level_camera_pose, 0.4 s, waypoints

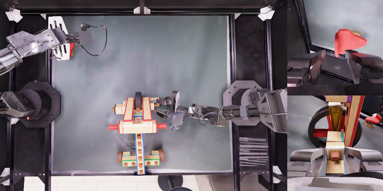R 48 782 -10, -94 32 13, -2 -41 91, 30. L -325 729 262, -27 91 33, 5 35 -93, 37. Camera 846, 1 100 4, 100 -1 0
R512696248406532513498459591030 L419682316473591533505535407037

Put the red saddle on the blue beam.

R512697248407534513498460592000 L416693318472591532504535406036
